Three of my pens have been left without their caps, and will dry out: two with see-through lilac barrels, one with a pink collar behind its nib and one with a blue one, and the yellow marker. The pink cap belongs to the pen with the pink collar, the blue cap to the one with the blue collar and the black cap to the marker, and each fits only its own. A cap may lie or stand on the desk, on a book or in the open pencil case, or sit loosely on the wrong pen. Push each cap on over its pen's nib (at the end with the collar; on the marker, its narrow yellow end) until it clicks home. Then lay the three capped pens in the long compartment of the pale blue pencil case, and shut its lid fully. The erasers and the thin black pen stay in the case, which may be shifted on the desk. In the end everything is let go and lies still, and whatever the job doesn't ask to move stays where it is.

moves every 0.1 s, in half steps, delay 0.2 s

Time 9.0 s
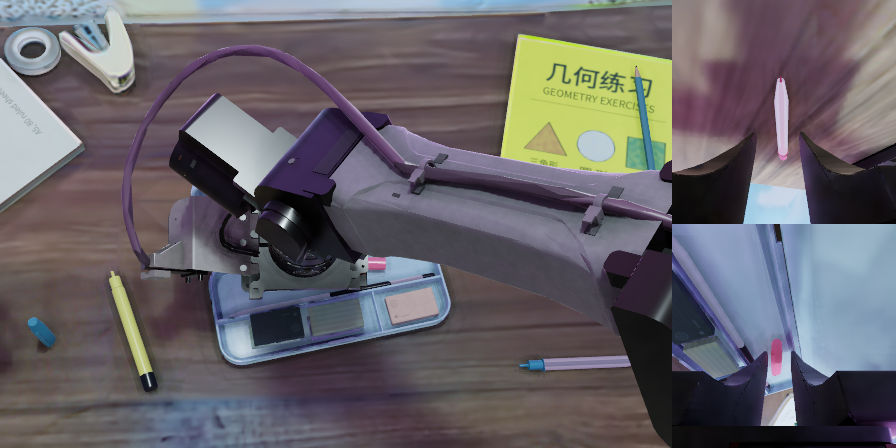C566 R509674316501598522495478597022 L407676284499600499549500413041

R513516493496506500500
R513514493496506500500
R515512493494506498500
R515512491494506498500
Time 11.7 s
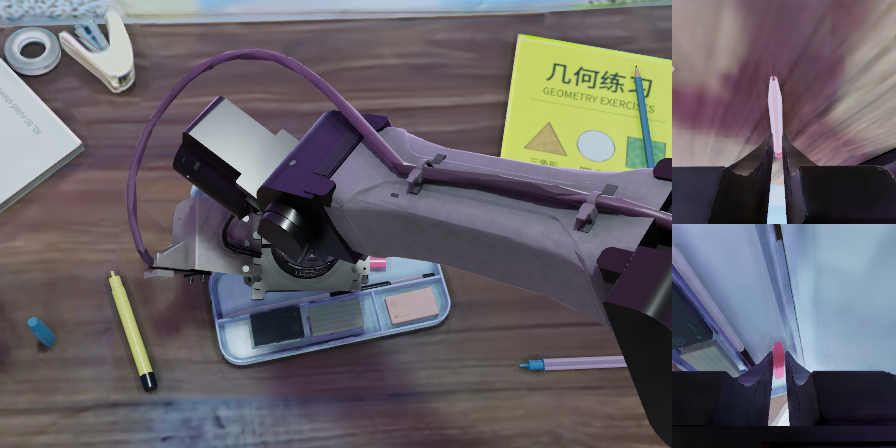C566 R509676316501598521496479598011 L406675285498600502550503414008

R513466493496504498490 L504468476490500497493
R509458485502502500490 L524452494494502496493
R497454482512498505490 L541438539508504499493
R488446477520494507490 L556434560512502497493
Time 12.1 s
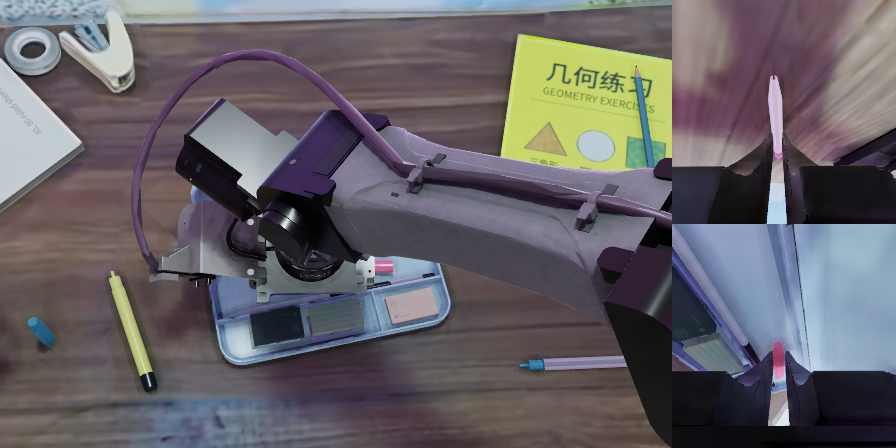C566 R512675314506598518496482598011 L408673279500600493550494414008

R489450479518494507490 L545454541510496497493
R486454477520494507490 L550460535506494496493
R486458477522494505490 L562460532502496496493
R484458469524494504490 L573454543504498494493
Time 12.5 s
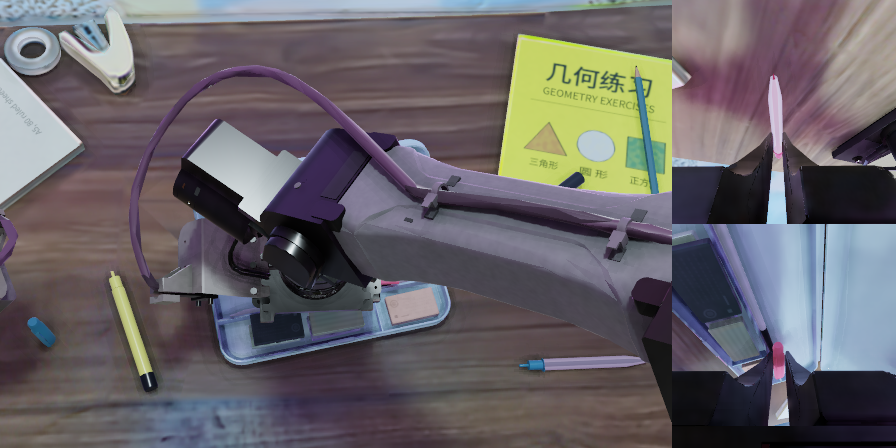C566 R511672311504597523494477597011 L415666286500600497546497411008

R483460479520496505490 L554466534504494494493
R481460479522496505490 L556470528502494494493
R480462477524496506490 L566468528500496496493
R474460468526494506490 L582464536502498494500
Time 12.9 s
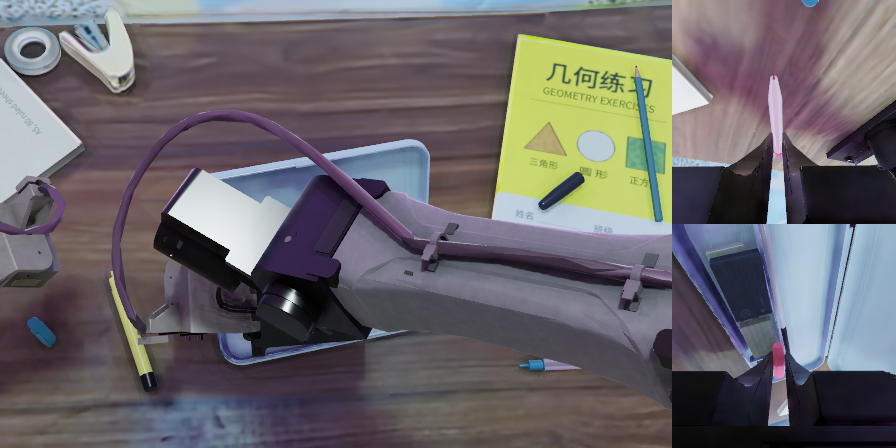C566 R509671306504596529490471595011 L424661291501600498545497410000

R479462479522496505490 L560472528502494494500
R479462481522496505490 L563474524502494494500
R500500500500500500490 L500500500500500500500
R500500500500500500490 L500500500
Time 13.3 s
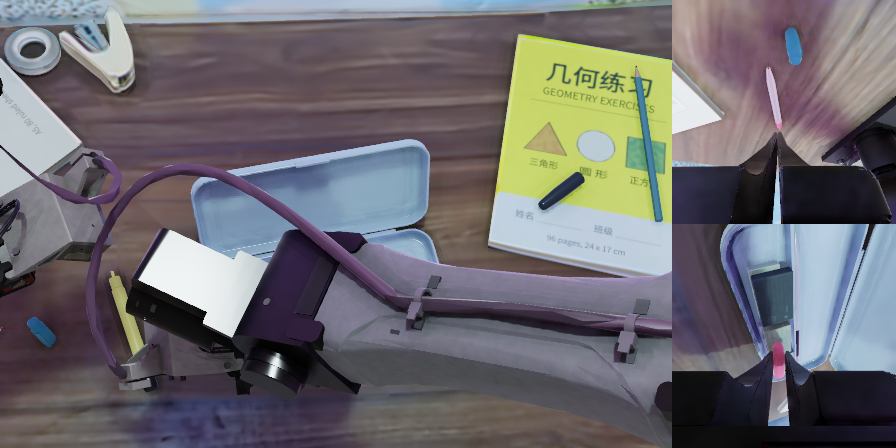C566 R506670301503593536486464592011 L434657295503600498543497410000

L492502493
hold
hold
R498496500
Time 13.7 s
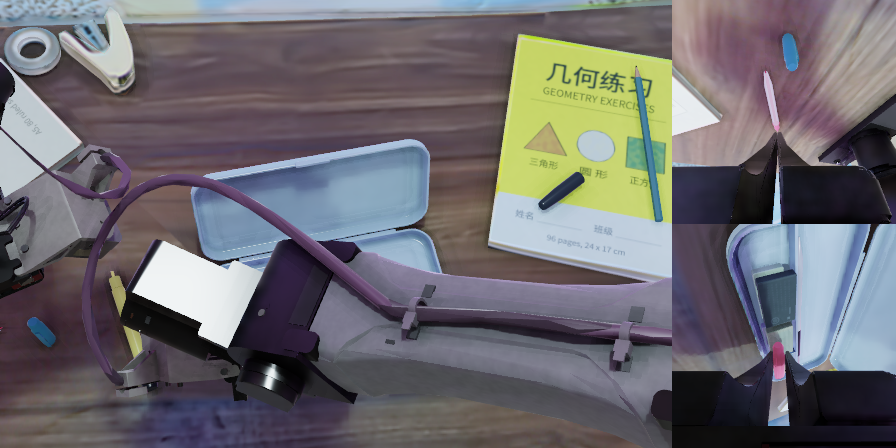C566 R506670301503593536485465592011 L434658294503600497543496410000

L484514495502498502540
L469534490502494504540
L457548485502490506526
L451550485501490508500
L451546487501490508500
L455542487501492508500
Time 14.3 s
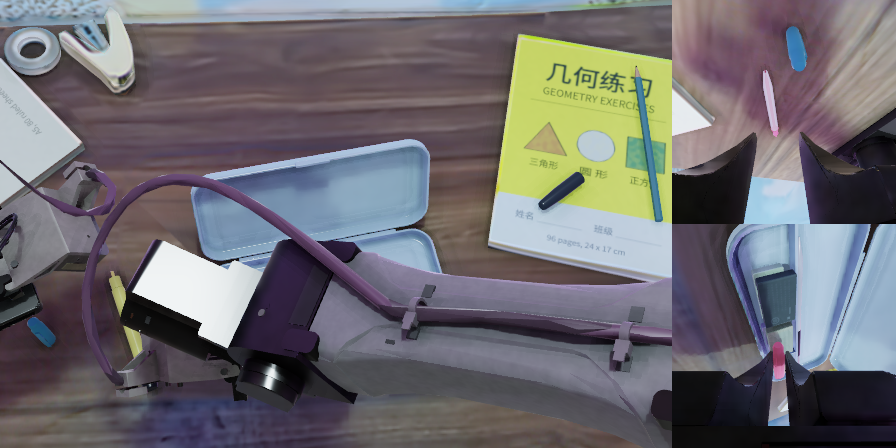C566 R506670301503593536485465592011 L429665292502600497548497412040

L465530490502496506500
L478524495
L488522501
L492524501
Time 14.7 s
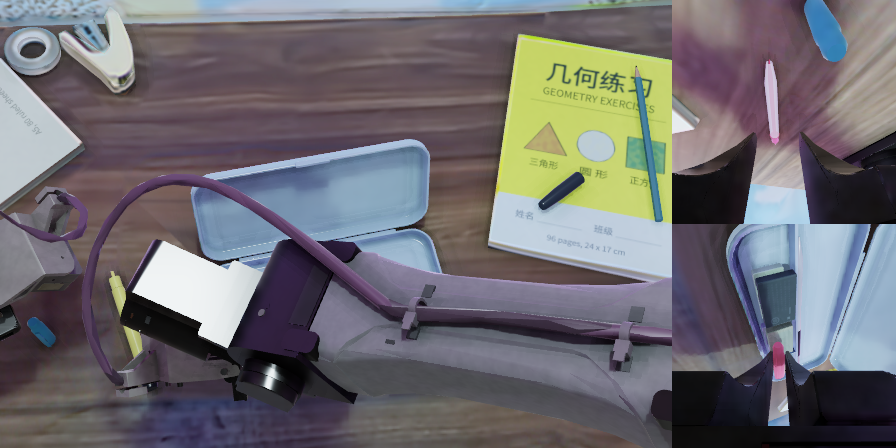C566 R506670301503593536485465592011 L424671290500600497551498414040

L492526497
L492520495
L492518493
L492520495
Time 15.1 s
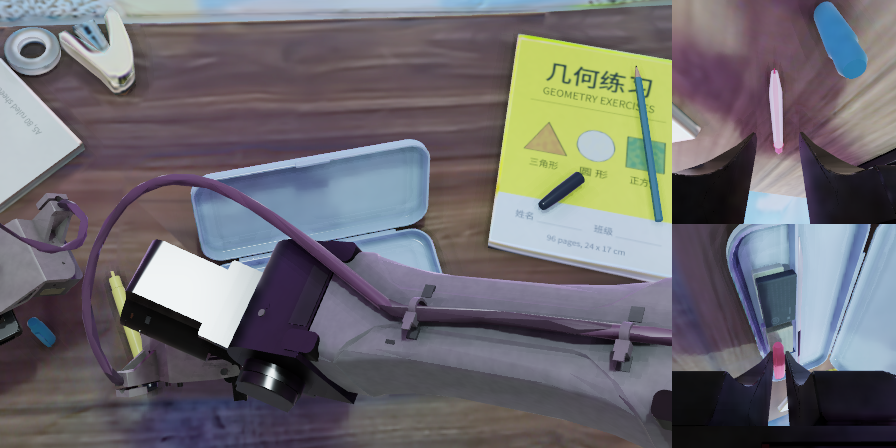C566 R506670301503593536485465592011 L424674291500600500551500414040

L492524495
L492522493
L492520493
L492522493
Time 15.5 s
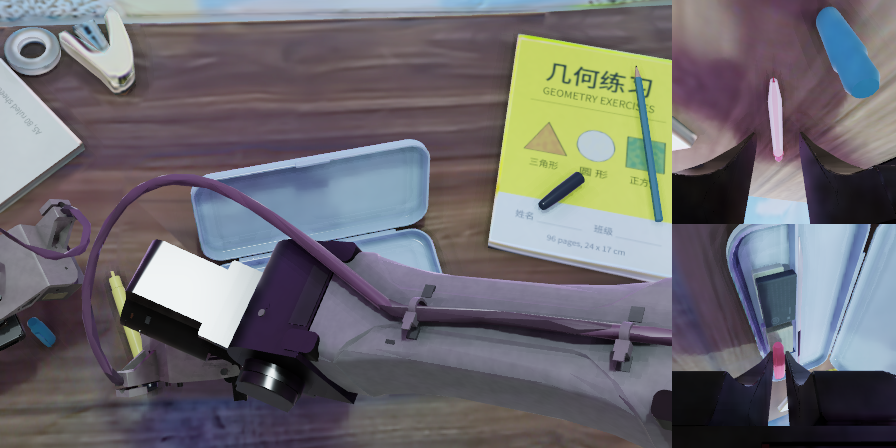C566 R506670301503593536485465592011 L424676291500600500551500414040

L492522493
L493522491
L493522491
L493522491496498504500
L493522491496498504500
L493522491496498504500
L493522491496498504500
L493522491496498504500
L493522491496498504500
L493522491496498504500
L493522491496498504500
L493522491496498504500
L493522491496498504500
R494490500506498500490 L493516491496498504460
R488482499510496501490 L493510491496498504460
R482478499514494501490 L492510493496500504482
R476474496516492501490 L492510493496500504493
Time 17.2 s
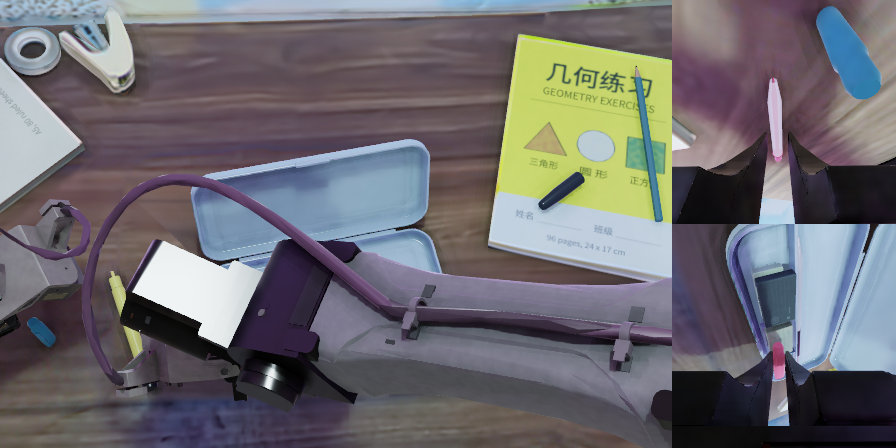C566 R506670301503593537485464592011 L424676291500600500551500414008

R474472496516492501490 L492510493496500504493
R470472496518494503490 L492510493496500504493
R468472494520494503490 L492510493
R468474492520494503490 L492510493
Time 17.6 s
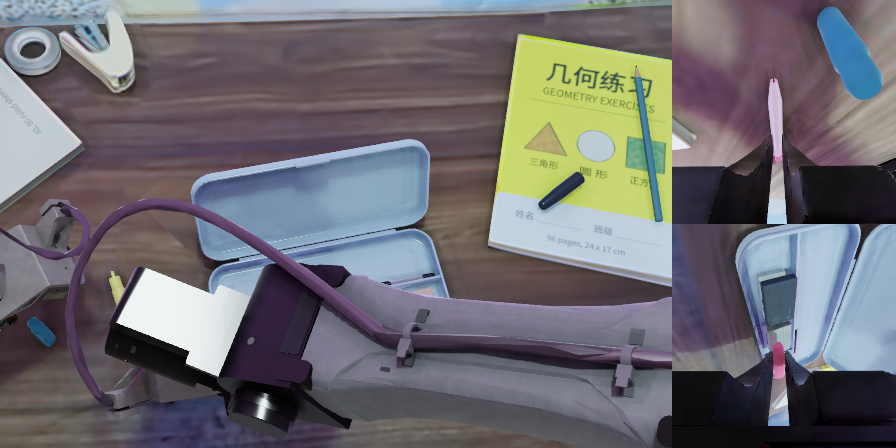C566 R503667299502590543480458589011 L424676291500600500551500414008

R466476492520494503490 L492486493
R466480492520496503490 L492464493
R466484492518498503490 L494436502
R467488490518498503490 L498410524510500501493
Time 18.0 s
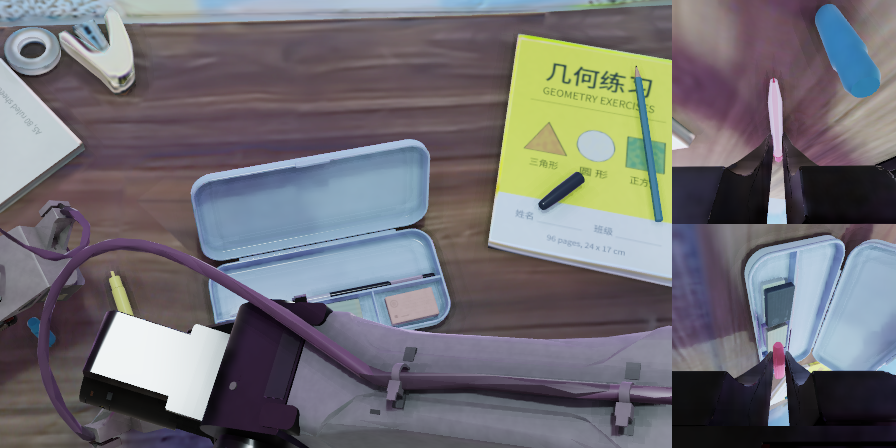C566 R499664297500586550475451584011 L423675288499600495551496414008

R474496494514500503490 L500418534514500501493
R476502494512502501490 L521432540512502497493
R478506495512502501490 L543442541508504497493
R474508492512500501490 L563442544508506495493
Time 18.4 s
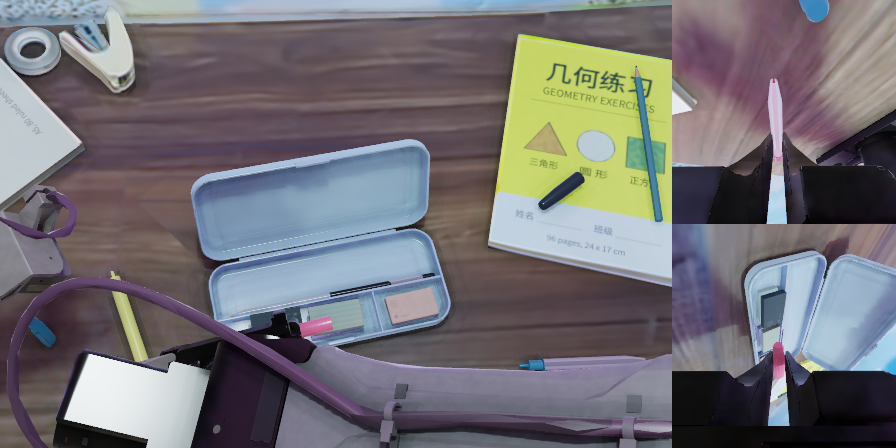C566 R496661295496583556473445579011 L423664289499600496551497414008

R480510493510500499490 L554460536504502494493
R480510493510502499490 L560472530502498494493
R478510493510502499490 L570474529500498494493
R476510492512500499490 L586472534501500492493
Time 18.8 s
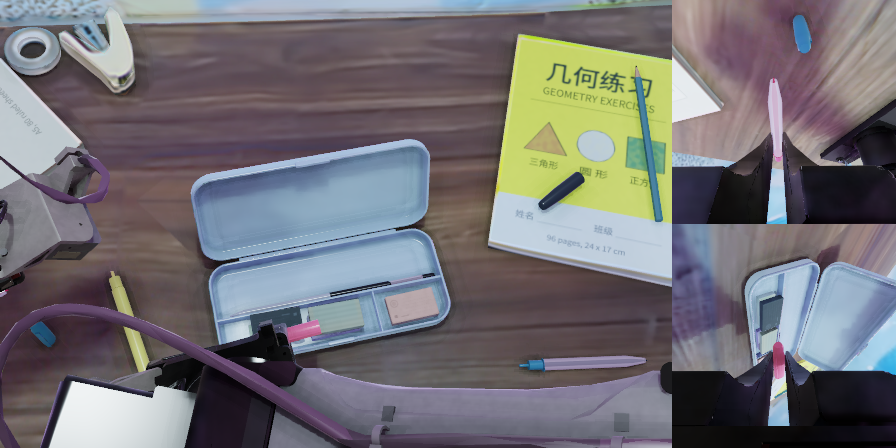C566 R493661294495580559472442576011 L431657295500600499546499411008

R482512495510502499490 L568476527503496492493
R482510495510502499490 L569480525501494492493
R478510495510500501490 L576480525500496494493
R474510492512500501490 L592480530501498492493
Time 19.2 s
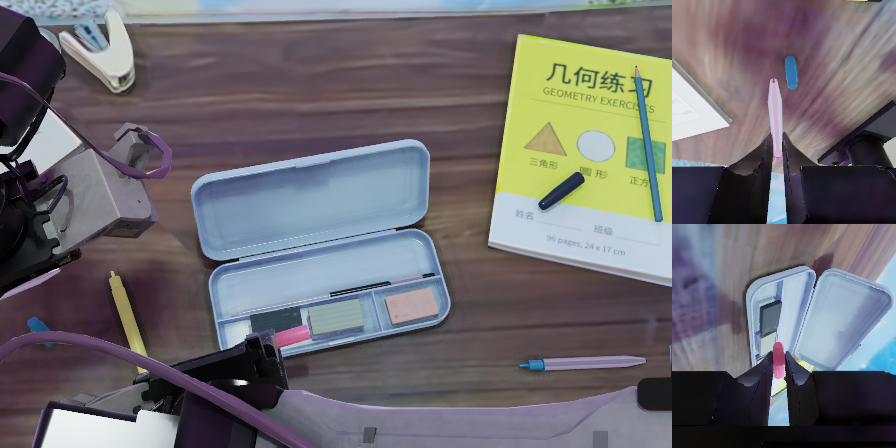C566 R491660293494578562471439574011 L442654298503600500543499410008

R478512493510500499490 L571484521500496494493
R480512495510500499490 L571486519500496494493
R478510495512500499490 L579486519500496494493
R476510494512500501490 L593486524500498494493
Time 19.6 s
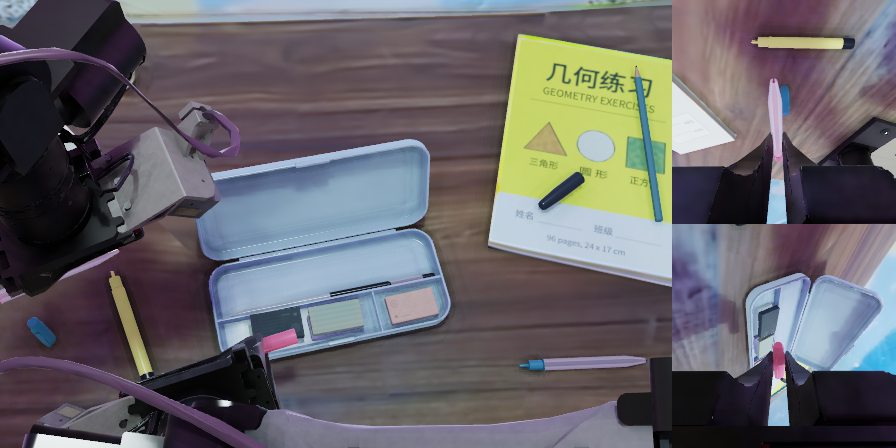C566 R489660292493576565469436571011 L453652302505600500541498409008

R478510497510500501490 L573490517498496494493
R480510497510500499490 L573492517498496494493
R478510499512500499490 L579490517498496494493
R476510496512498499490 L595492518498500494493
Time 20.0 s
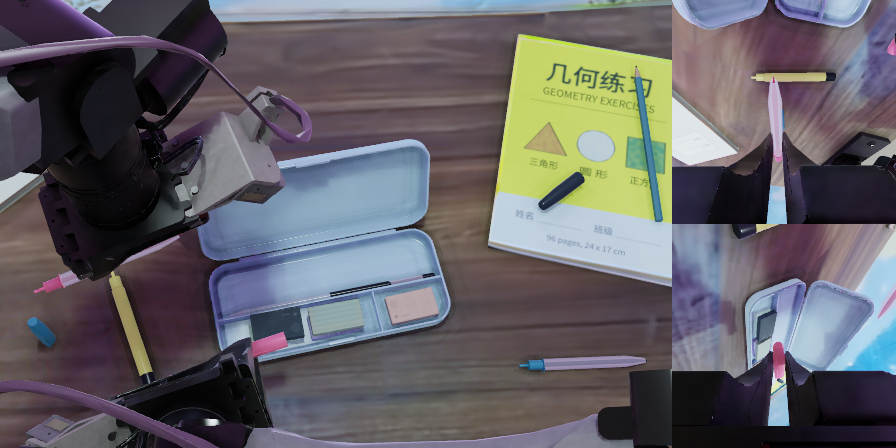C566 R487660291492573568468434568011 L465651305507600501540498408008

R480512497510500499490 L575494511
R480510499510498499490 L576496509498498496493
R478508501512498499490 L582496509500498494493
R476508500514496497490 L596498510500498494493
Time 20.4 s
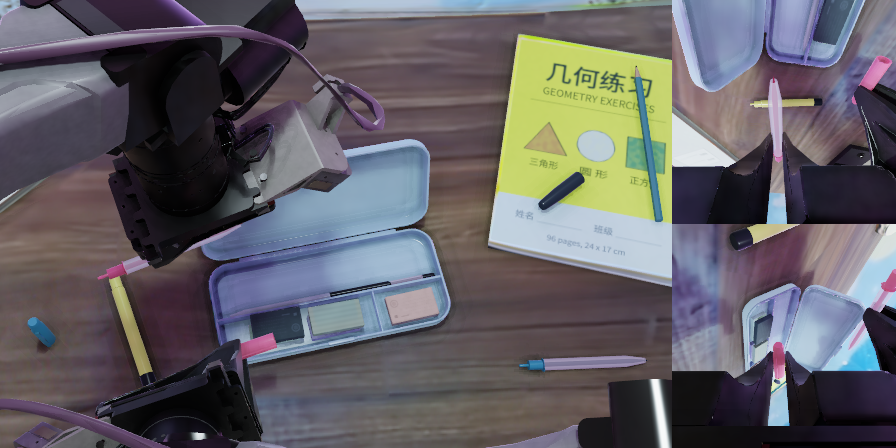C566 R485659290490571570468431565011 L476650307508600500538497407008

R480510501512498497490 L574500505
R482510501512496495490 L576502503498498494493
R480508503512496495490 L582502499498500494493
R478506505512496495490 L592502498499502492493
